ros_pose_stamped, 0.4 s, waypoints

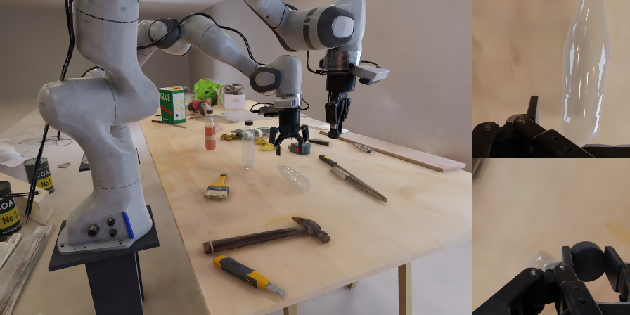R 595 -391 245, 2 -2 -100, -87 -50 0, 32. L 583 -180 108, -2 -17 -99, 100 -6 -1, 87. Camera 33 -1018 450, 35 87 -34, 93 -37 0
right_pose: {position: {x: 0.5952, y: -0.3908, z: 0.2454}, orientation: {x: 0.865, y: -0.502, z: 0.012, w: 0.005}}
right_gripper: {position: 0.0322}
left_pose: {position: {x: 0.5831, y: -0.1795, z: 0.1085}, orientation: {x: 0.725, y: 0.683, z: -0.067, w: 0.054}}
left_gripper: {position: 0.0874}

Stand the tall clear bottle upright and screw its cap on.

right_pose: {position: {x: 0.5941, y: -0.3861, z: 0.2483}, orientation: {x: 0.867, y: -0.499, z: 0.000, w: -0.004}}
right_gripper: {position: 0.0004}
left_pose: {position: {x: 0.5889, y: -0.1840, z: 0.1027}, orientation: {x: 0.723, y: 0.687, z: -0.053, w: 0.053}}
left_gripper: {position: 0.0872}
